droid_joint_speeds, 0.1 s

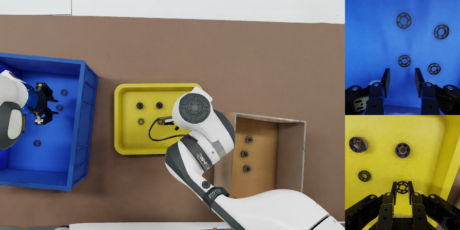R joints 26 19 8 -110 -3 129 30, 500 -65 43, -3 0 -100, 12 -99 -1, 23. L joints -6 7 -3 -124 -2 131 -93, 549 394 55, -2 -3 -100, 100 2 -2, 40. Camera 457 2 862, 8 -4 -100, 0 -100 4

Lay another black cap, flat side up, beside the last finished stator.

[0.00, 0.00, 0.00, 0.00, 0.00, -0.01, 0.00, 1.00, 0.00, -0.02, 0.00, -0.03, 0.00, 0.05, 0.00, 0.55]
